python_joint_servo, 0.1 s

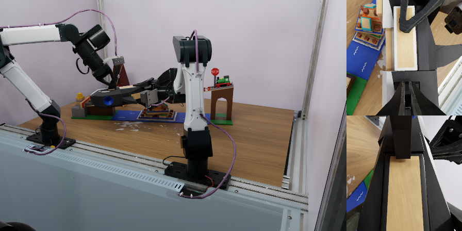R joints 35 102 41 51 -67 -99, 229 40 161, -21 98 -7, 0 7 100, 63. L joints -47 59 61 -59 2 1, 171 113 203, 34 -43 -83, -76 -65 3, 5. Camera -722 -550 503, 85 38 -37, 41 -91 0
right.servo_j([0.604, 1.783, 0.715, 0.896, -1.177, -1.722])
right.gripper.move(0.063)
left.servo_j([-0.827, 1.023, 1.069, -1.037, 0.029, 0.014])
left.gripper.move(0.005)

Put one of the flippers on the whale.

right.servo_j([0.601, 1.746, 0.740, 0.961, -1.212, -1.699])
right.gripper.move(0.051)
left.servo_j([-0.816, 0.979, 0.981, -1.064, 0.050, 0.014])
left.gripper.move(0.000)
